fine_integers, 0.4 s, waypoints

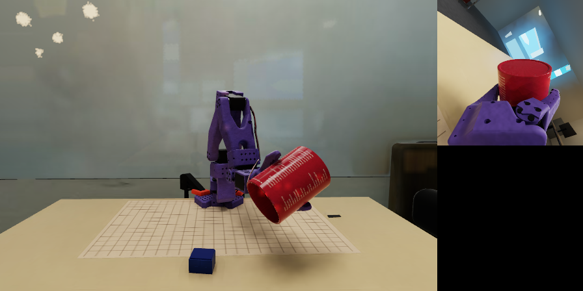R 251 129 98, 88 47 -1, 23 -43 87, 71. Camera 657 56 213, -99 -8 -12, -8 100 0
25125,12921,9786,14211,13856,18883,7144

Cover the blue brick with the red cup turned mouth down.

27024,7097,9709,20935,6937,21924,3002
